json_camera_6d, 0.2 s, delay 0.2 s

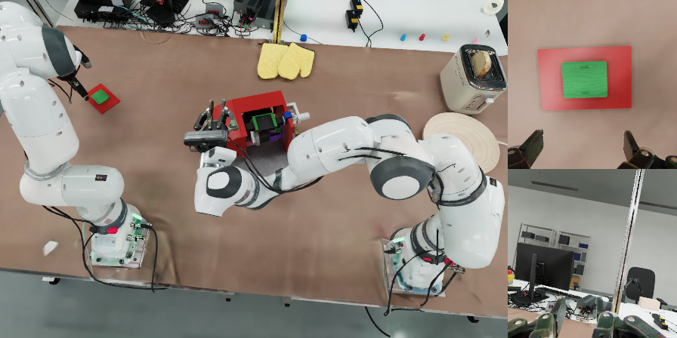R -111 -204 967, 4 -95 32, 97 -3 -22, 33. L -723 -316 1291, -1 45 89, 72 63 -30, 85. Camera 1110, 1 -44 -90
{"right": {"position": [-0.111, -0.204, 0.967], "rotation": [-0.220, -0.323, -0.920, 0.975, -0.033, -0.221], "gripper": 0.033}, "left": {"position": [-0.723, -0.316, 1.291], "rotation": [0.698, -0.637, 0.327, 0.716, 0.629, -0.303], "gripper": 0.085}}

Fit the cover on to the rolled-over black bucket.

{"right": {"position": [-0.111, -0.204, 0.966], "rotation": [-0.220, -0.323, -0.920, 0.975, -0.034, -0.221], "gripper": 0.034}, "left": {"position": [-0.697, -0.331, 1.333], "rotation": [0.678, -0.661, 0.321, 0.735, 0.606, -0.304], "gripper": 0.085}}
